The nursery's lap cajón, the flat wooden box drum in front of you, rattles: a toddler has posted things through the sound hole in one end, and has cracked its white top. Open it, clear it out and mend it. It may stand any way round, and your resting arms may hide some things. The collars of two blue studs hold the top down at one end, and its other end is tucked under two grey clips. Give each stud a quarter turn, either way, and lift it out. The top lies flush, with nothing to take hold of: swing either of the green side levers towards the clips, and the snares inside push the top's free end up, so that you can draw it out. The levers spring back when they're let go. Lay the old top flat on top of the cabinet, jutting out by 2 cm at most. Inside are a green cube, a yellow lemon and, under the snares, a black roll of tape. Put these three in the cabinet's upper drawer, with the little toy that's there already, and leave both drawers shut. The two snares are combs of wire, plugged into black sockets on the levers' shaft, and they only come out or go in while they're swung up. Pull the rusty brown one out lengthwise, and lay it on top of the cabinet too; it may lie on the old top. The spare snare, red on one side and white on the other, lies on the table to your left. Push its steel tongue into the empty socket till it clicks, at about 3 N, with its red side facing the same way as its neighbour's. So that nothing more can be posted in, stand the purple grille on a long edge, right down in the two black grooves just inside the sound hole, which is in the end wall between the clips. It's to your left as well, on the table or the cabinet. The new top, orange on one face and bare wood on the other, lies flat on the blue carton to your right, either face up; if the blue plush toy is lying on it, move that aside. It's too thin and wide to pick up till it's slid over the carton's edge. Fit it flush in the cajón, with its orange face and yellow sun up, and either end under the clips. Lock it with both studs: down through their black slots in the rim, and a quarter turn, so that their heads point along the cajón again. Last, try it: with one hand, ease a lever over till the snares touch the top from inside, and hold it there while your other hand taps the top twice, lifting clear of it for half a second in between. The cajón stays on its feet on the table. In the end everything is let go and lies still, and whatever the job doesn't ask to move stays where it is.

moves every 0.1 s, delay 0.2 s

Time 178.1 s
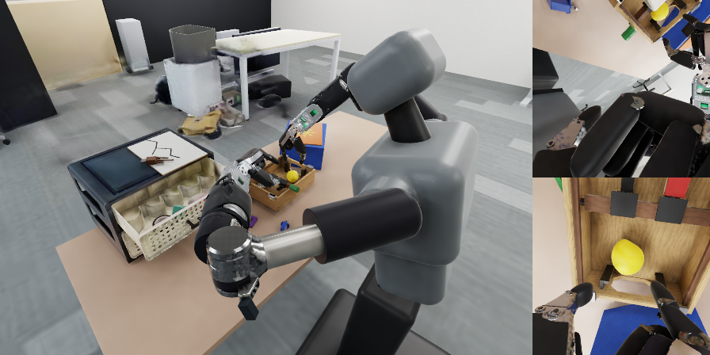C535 R523642473519598504419514557058e580558474 L506607408567557547482451585044e485579313

R501505500
R501505500500499499500
R500506499500498499500
R500506500
R501505500e502507505
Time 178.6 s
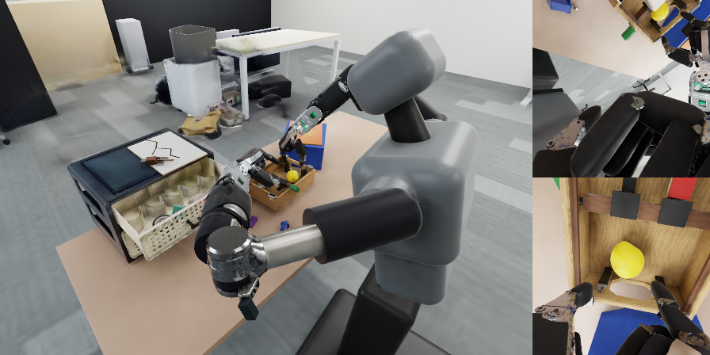C535 R523644473519598504418514555058e580559474 L506607408567557547482451585044e485579313

R501505501500499500500e502507505
R500505501499499500500
R500504501500498500500
R501505500
R501506499
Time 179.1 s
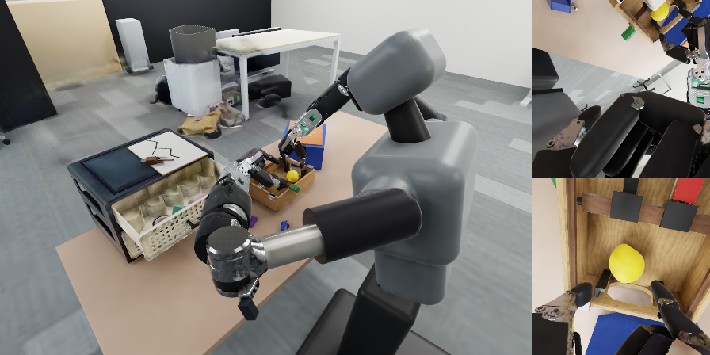C535 R523646473519598505416514553058e579561475 L506607408567557547482451585044e485579313

R501506499500499500500
R501505499500498500500
R500505500
R501506500500498500500
R501505500
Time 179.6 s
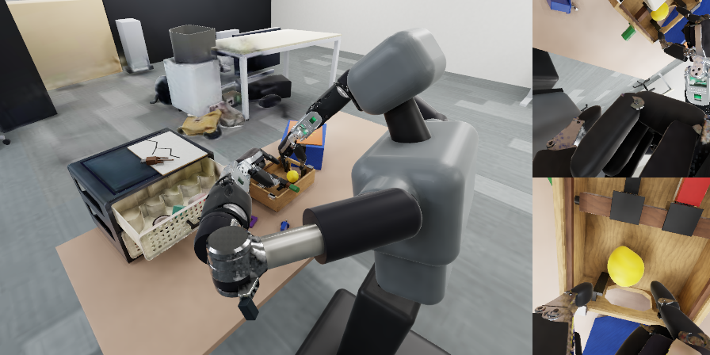C535 R523648473519598506415513551058e579562476 L506607408567557547482451585044e485579313

R501505500500499499500
R501505499
R500505500499499500500e501507504
R500506500e502508505
R501505501
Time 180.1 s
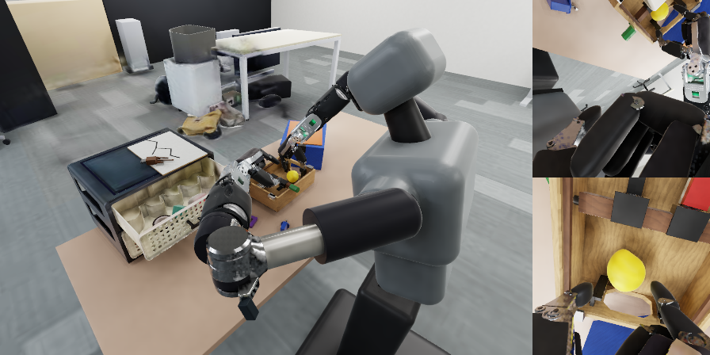C535 R523651472519598506414514549058e578563476 L506607408567557547482451585044e485579313

R501504501
R500505501
R500505501
R500505500
R500505500
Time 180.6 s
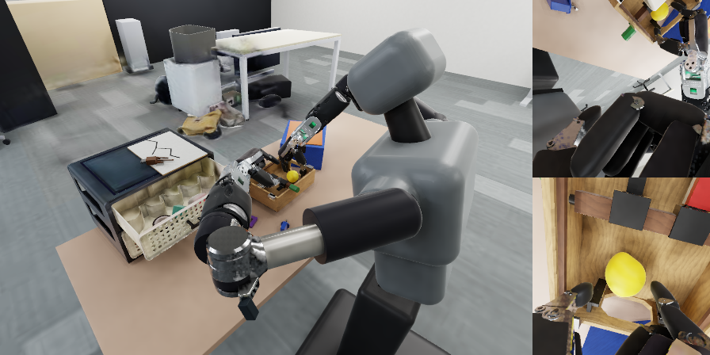C535 R524654473519598506414514548058e578566477 L506607408567557547482451585044e485579313

R500505499
R500505499
R500505500
R500504500
R499504500
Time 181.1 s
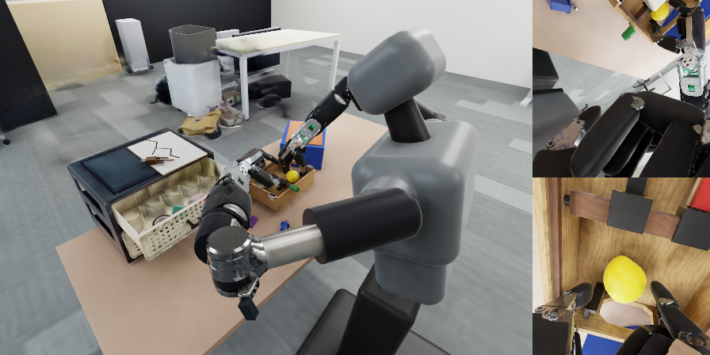C535 R524656473519598506414514548058e577567477 L506607408567557547482451585044e485580313

R499505500
R500506500
R500505499
R500505499
R500505500
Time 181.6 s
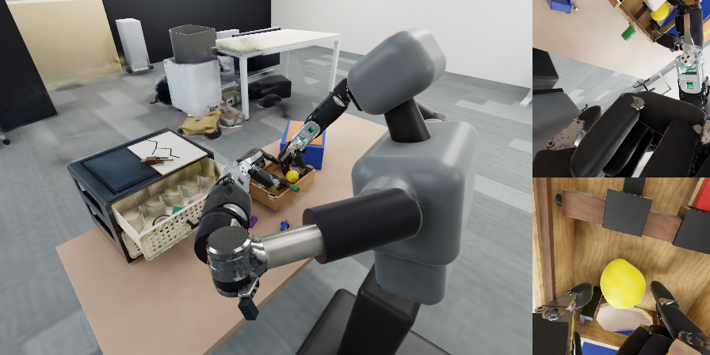C535 R524658473519598506414514548058e576569477 L506607408567557547482451585044e485580313

R500503500
hold
hold
hold
R500500500500500500460
R500500500500500500460
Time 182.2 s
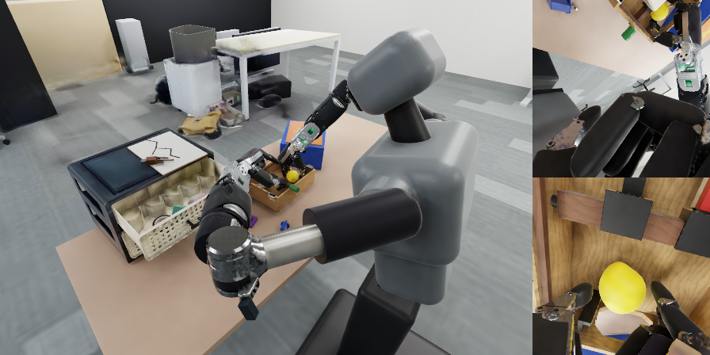C535 R524659473519598506414514548058e576570477 L506607408567557547482451585044e485580313

R500500500500500500463
R500500500500500500471
R500500500500500500471
R500500500500500500471
R500482500
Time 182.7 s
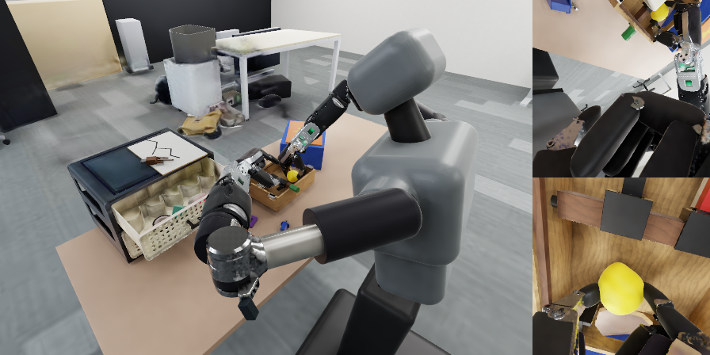C535 R524659473519598506414514548036e577568477 L506607408567557547482451585044e485580313

R500464500
R499455501
R500457501
R500474501
R501492501
R502500500
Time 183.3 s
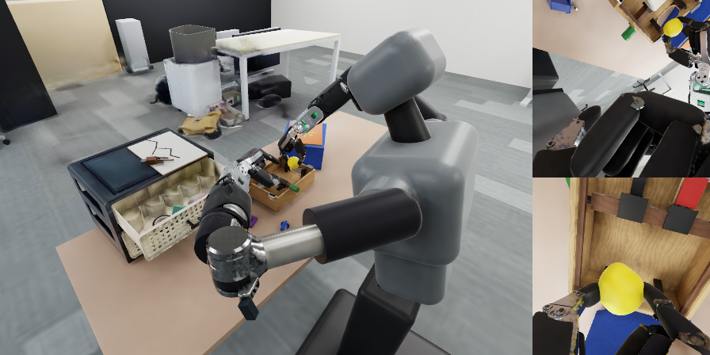C535 R523641472518598506413513548036e581560476 L506607408567557547482451585044e485580313

hold
R502501497498500500490e502502502
R504505487491501502490e508508508
R506508475481504505490e516517516
R507505467473507508490e526524521
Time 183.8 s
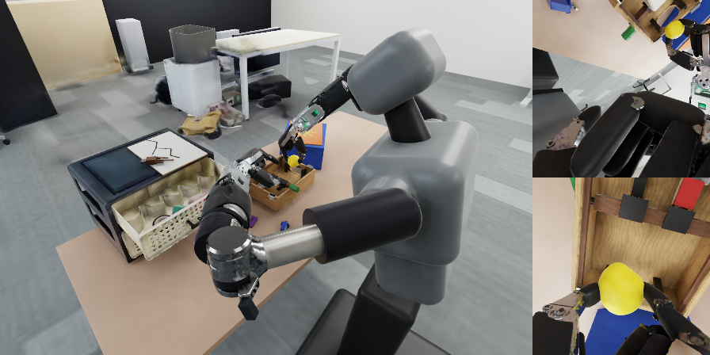C535 R524642470517599500414515548036e585561478 L506607408567557547482451585044e485580313

R507496467469509511490e534527522
R506485472468512513490e541528520
R505475481470515515490e546526516
R505467492473516516490e549522511
R506463502477516516490e548517505
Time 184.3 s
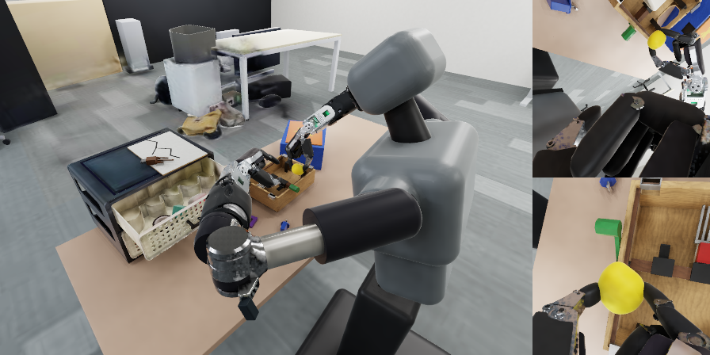C535 R526637455491585448419524553036e601572486 L506607408567557547482451585044e485580313

R507463510482516515490e545511501
R508468513488514512490e537506498
R507475511492510509490e527502496
R504485507495506505490e516500497
R502494503498502502490e506500499
